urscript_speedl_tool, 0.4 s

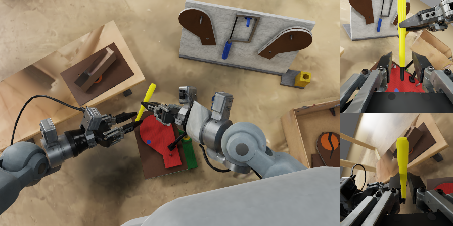R -62 897 236, -75 51 43, 63 74 23, 14. L -91 923 202, 84 32 43, 54 -47 -70, 33. Camera 1191, 0 97 23, 100 0 0

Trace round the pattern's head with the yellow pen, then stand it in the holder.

speedl(in_tool([0.000, 0.000, 0.000, 0.00, 0.00, 0.00]), a=5) # right
rq_move(255) # right
speedl(in_tool([-0.002, -0.007, -0.097, 0.01, -0.01, 0.03]), a=5) # left
rq_move(170) # left
